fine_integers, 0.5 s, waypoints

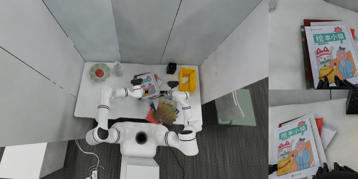R 399 -195 91, 35 27 -90, 15 -96 -23, 19. L 376 -24 96, 24 -20 -95, 17 -95 25, 16. Camera 16 49 1310, 30 1 -95, 6 -100 0
39929,-19470,9083,-28240,-1465,-5458,1932,37644,-2434,9608,28765,2927,3302,1646

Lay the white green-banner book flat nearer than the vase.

48089,-13501,8440,-28099,-4181,-5105,1936,42503,3097,8141,28884,5442,3356,1528
